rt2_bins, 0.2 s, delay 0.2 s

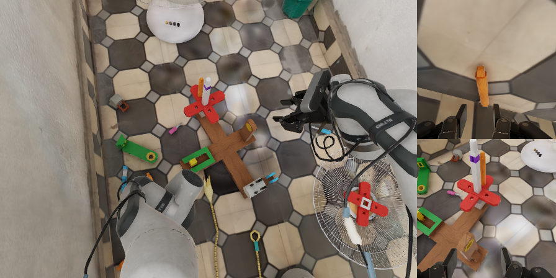R 565 -229 273, 41 49 -77, 77 -64 0, 60. L 267 282 63, -41 58 -71, -82 -57 0, 38. Camera 308 115 1003, 27 -14 -95, -21 -97 8

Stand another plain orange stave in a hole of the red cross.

0 128 128 128 128 128 128 83 121 138 117 128 128 132 147
